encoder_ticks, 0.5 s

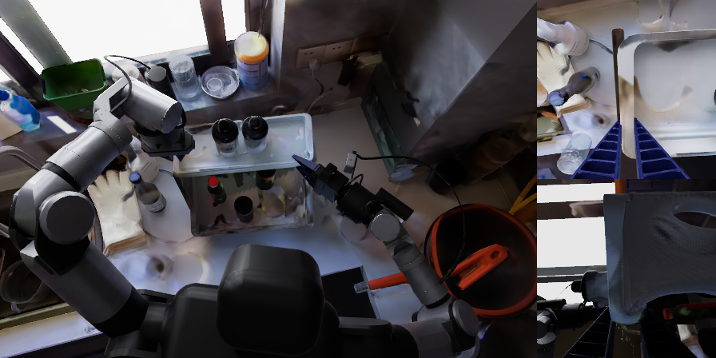R joints -22 -57 19 -117 -120 19 -61, 452 -60 320, 61 80 0, -1 0 -100, 27. L joints 28 155 36 -86 141 73 56, 414 252 333, 10 2 -99, 19 -98 0, 16. Camera 29 -17 1215, 37 2 -93, 10 -99 2
1797,1405,2259,721,678,2269,1359,27,2362,3815,2460,1070,3654,2877,2682,16

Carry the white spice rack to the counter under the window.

1542,1579,2319,1043,676,2423,1294,0,2506,3861,2476,1332,3687,2950,2779,0
